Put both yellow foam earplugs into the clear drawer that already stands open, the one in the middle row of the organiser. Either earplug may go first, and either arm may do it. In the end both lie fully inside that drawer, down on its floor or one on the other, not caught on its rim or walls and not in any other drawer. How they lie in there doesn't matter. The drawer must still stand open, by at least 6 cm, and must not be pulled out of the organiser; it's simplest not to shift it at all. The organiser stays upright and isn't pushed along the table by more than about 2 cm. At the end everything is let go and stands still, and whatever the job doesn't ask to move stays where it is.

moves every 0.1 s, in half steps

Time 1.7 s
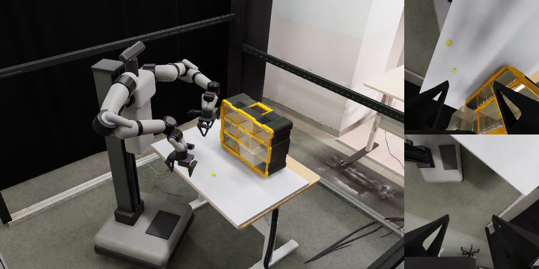C534 R477778577497600497593501462089e410689548 L508778664497600496534505594089e474721743

L502508492500502500460
R495504504 L504516482500504500460
R495504504 L506520478501504498460
R498504503 L510516476499506497475e520498482
R499502502 L508510484498504499491e521476489
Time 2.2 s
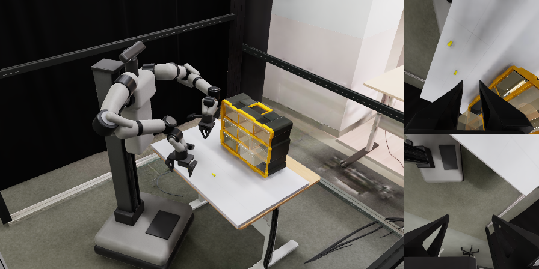C534 R477778577497600497593501462089e410689548 L507783660495600496537505593031e476726739

L516504486499504497500
L518508485500504496500
L507520476
L506520475500506500500e520494479
L506520478501506498500e523484481
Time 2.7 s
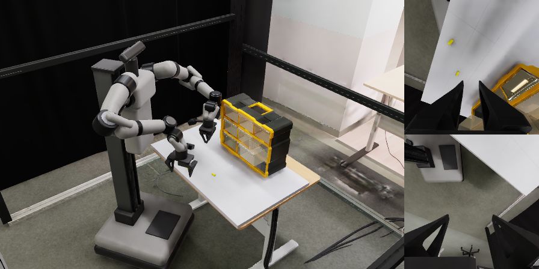C534 R477778577497600497593501462089e410689548 L509788656496600498541504591030e480727735

L518508478499504495500
L519508476498504496500
L505514480
L503516480500506500500e519488481
L508516479501506498500e521484480
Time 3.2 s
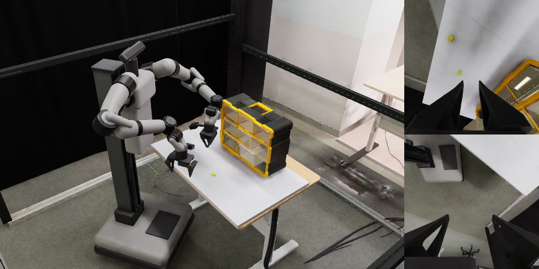C534 R477778577497600497593501462089e410689548 L510791651497600498544503590030e483727730

L514512478
L517510475498504496500
L508518475499506497500
L505522477e516500474
L505520477500506500500e517494475
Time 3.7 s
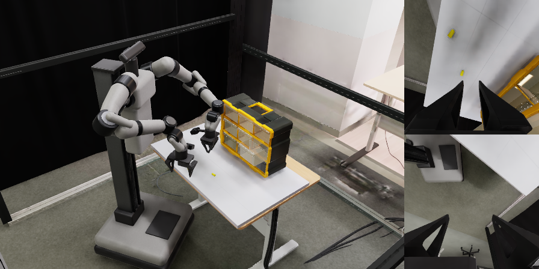C534 R477778577497600497593501462089e410689548 L512797646497600499547502588030e486729724

L513510480
L515510479499504497500
L506516478500506500500
L506520478500506500500
L505520477500506500500e511504474
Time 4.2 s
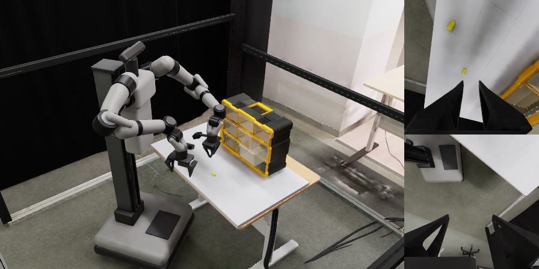C534 R477778577497600497593501462089e410689548 L514801641498600499550502586030e488731718

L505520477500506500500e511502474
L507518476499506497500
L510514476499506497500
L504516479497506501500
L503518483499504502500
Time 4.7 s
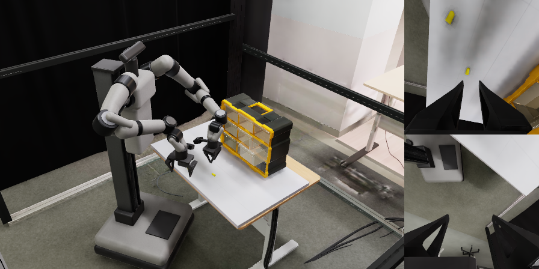C534 R477778577497600497593501462089e410689548 L516806636500600500554500584030e490733712

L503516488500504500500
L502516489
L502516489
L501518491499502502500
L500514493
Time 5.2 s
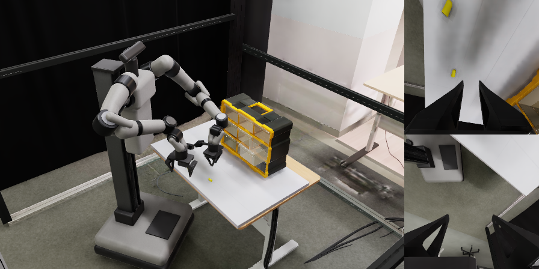C534 R477778577497600497593501462089e410689548 L517809634501600501556499583030e490736708

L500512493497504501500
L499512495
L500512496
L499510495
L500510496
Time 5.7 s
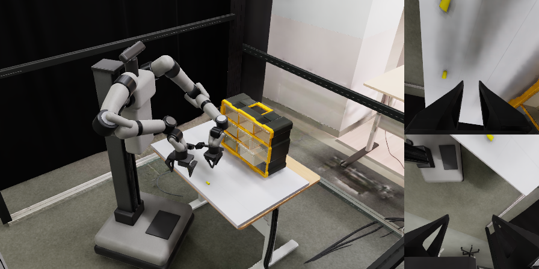C534 R477778577497600497593501462089e410689548 L517811633501600500558499582030e490738706

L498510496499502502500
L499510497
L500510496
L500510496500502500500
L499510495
